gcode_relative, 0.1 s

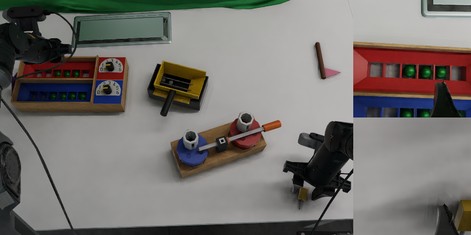R 139 -269 17, -29 13 -95, -38 -93 -1, 39. L 471 324 160, 47 -5 -88, -3 -100 4, 37. Camera -13 15 858, 39 2 -92, -4 -100 -4

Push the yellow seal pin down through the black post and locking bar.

T1 G91 G1 X0.0 Y0.0 Z0.0 A0.0 B0.0 C0.0 S40.7
T2 G91 G1 X3.6 Y-24.8 Z-9.2 A-0.4 B2.1 C0.5 S37.8
